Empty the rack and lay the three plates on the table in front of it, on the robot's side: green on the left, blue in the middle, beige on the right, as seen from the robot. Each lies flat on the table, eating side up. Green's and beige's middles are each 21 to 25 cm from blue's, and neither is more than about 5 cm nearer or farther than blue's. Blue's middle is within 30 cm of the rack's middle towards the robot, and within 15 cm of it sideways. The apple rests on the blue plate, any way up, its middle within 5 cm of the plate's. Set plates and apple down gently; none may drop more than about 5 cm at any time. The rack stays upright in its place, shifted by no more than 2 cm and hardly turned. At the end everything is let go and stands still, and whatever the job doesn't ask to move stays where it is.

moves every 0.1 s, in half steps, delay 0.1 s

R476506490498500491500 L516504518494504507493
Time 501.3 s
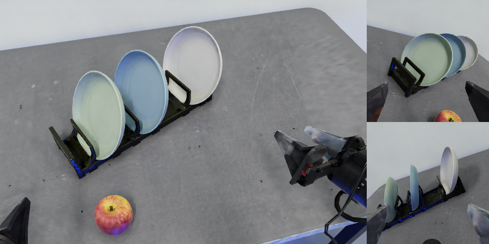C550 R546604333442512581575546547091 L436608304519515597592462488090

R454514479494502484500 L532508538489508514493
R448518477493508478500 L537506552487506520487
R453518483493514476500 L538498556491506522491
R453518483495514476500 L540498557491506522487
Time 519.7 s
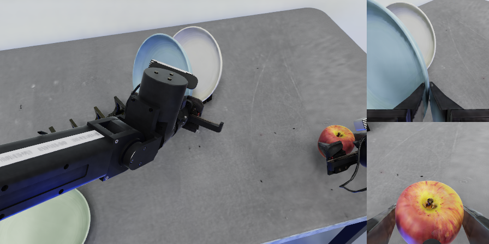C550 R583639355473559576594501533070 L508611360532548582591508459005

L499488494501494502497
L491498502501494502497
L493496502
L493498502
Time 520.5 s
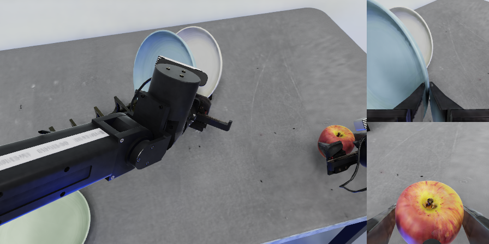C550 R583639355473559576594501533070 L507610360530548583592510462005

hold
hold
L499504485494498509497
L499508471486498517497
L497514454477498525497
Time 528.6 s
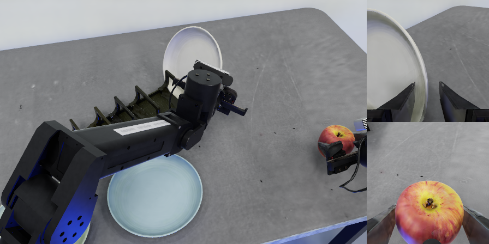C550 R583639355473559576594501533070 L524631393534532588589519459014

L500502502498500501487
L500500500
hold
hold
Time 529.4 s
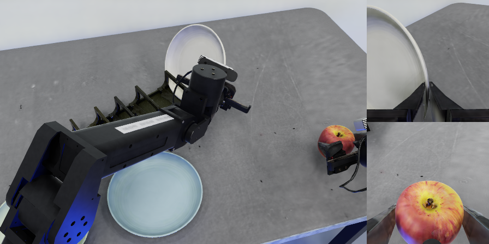C550 R583639355473559576594501533070 L528626391535535587588519457004

L565416452
L551434461
L519466482
L501486496
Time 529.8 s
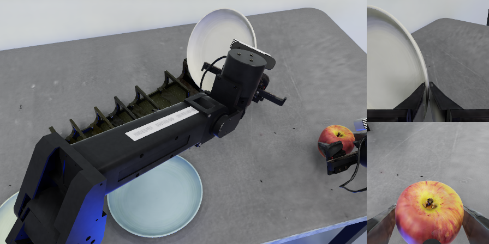C550 R583639355473559576594501533070 L540612383536533587588519456004

L493500502
L493496502
L495494503
L495494503
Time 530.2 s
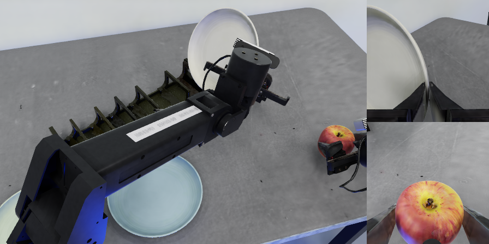C550 R583639355473559576594501533070 L540613383535534587588519457004

L497496503
L498496501
L500496502
hold
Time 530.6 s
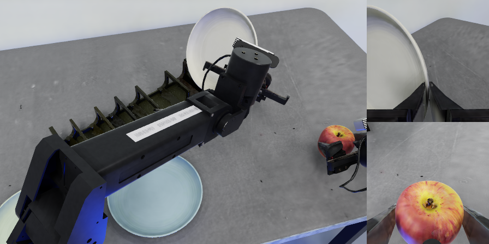C550 R583639355473559576594501533070 L539613384534534588589519458004

hold
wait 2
L502506484498504508497
L504512466494510517497
L507522444489516528497
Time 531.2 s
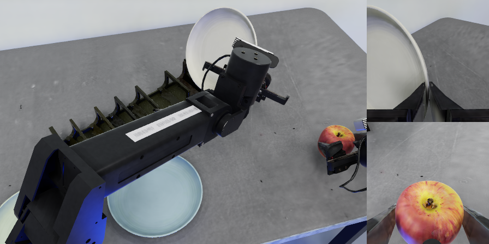C550 R583639355473559576594501533070 L539613382534536587588521457004

L513528429487520536497
L514534423485522538497
L512538423484522539497
L507540426484522539497
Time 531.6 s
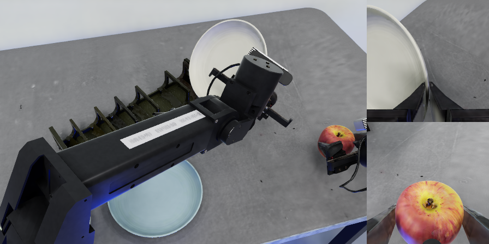C550 R583639355473559576594501533070 L541617369535549580576535445004

L505542427484520539497
L505544427484520539497
L503544427485520538497
L503542429487520538497
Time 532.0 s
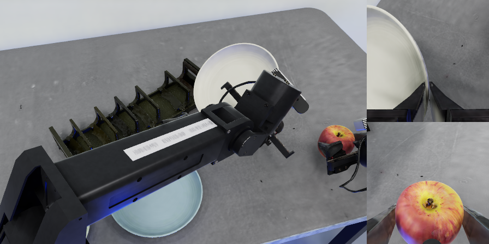C550 R583639355473559576594501533070 L542624356532564570559544433004

L502538431487518536497
L502544433487518536497
L501548434487518536497
L499552436487518536497
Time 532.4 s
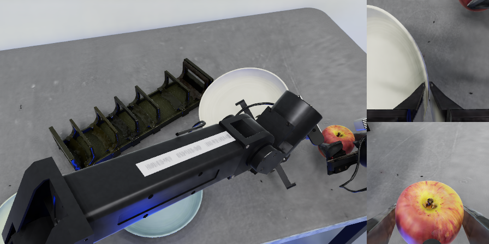C550 R583639355473559576594501533070 L544631344525575562542549424004

L499550436488516534497
L501550436488516534497
L498550438488516534497
L497556444488516532497
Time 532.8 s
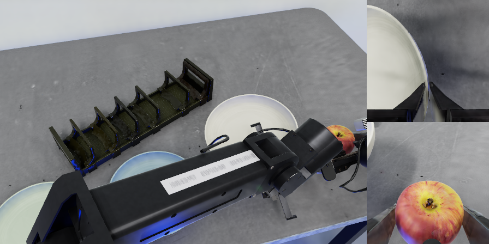C550 R583639355473559576594501533070 L545639333516583554524550417004

L494560449489514528497
L493560468493508521497
L492558482497504514497
L492544492498502508497
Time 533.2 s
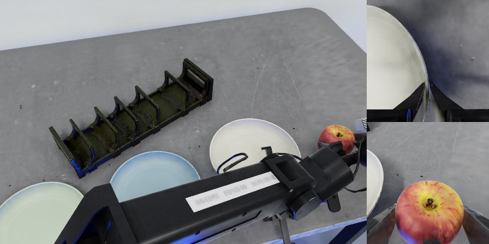C550 R583639355473559576594501533070 L545649327509586549514548413004

L493528494
L497512497500502502514
L495508497499502504511
L494508492499502504508
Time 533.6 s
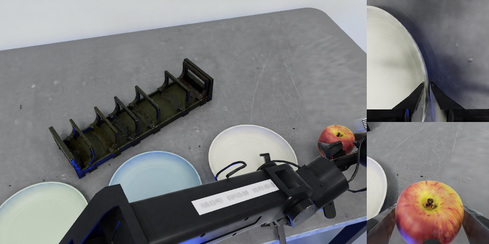C550 R583639355473559576594501533070 L545652328509586550514549414014

L492510492497502505500
L492508492497502505500
L492508490497502505500
L492488482497502503507
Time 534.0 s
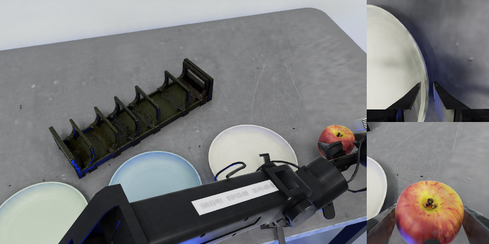C550 R583639355473559576594501533070 L545652327509586550513549414014

L492468473498502501507
L496448472498500500512
L495444476498498500508
L495468486498498501505
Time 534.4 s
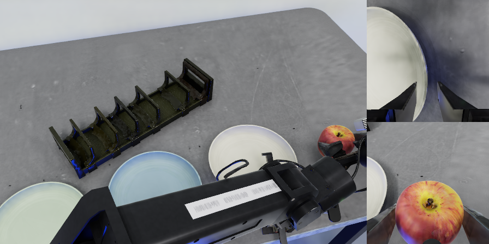C550 R583639355473559576594501533070 L544644323509586550511549413027

L496486493
L497500497
hold
hold
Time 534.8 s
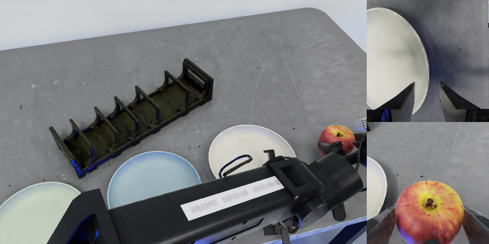C550 R583639355473559576594501533070 L544643323508587549511548413028

hold
R475494494500498500490 L474494498500496500500
R449486488500494500490 L448490496500494500500
R434488482498494501490 L433484498502492499500
R433494480495496503490 L432482502503490497500
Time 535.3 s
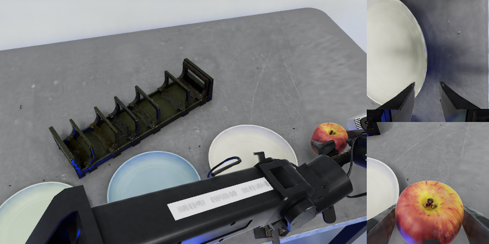C550 R575636354469557576592498538070 L535641321506587549513548413028

R433498478495496503490 L434484503502490499500
R435498480496498501490 L432484500500490498500
R435498480496498501490 L430484500500490498500
R436496483496500501490 L430484500500490498500
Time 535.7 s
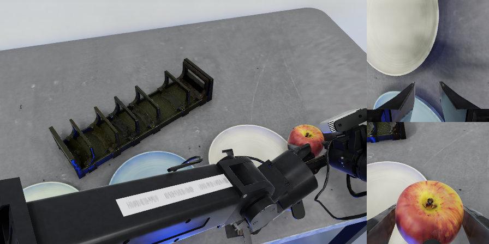C550 R561634350465557574590499544070 L522638320503587550519548414028

R436496483498500501490 L432486500500490498500
R436496483498500500490 L431486498500490498500
R438496485498500500490 L431486498500490498500
R437494487500500500490 L431486498500492498500
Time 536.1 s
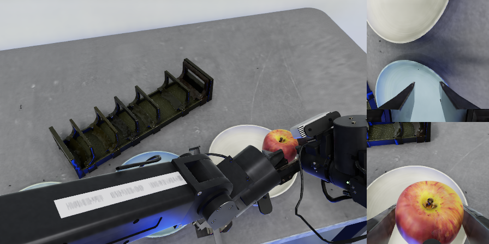C550 R547633346461559571587500549070 L508635320500587550524548416028

R437490489502500500490 L431486498500492498500
R434488491501500502490 L431486496500492498500
R434490492503500503490 L431486496500492500500
R434492492503500503490 L431486496500494500500
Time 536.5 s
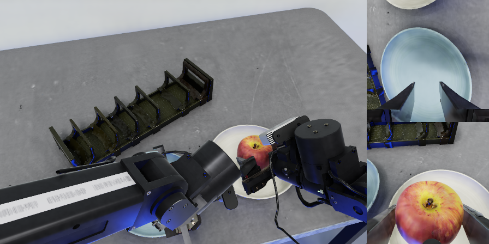C550 R533633342458560568585500553070 L495632319498586550530549418028

R434494492503500503490 L429486495500494500500
R432494492503500503490 L430488493500494500500
R432496492503500503490 L430488493500494500500
R432496492503500503490 L430488493498494501500
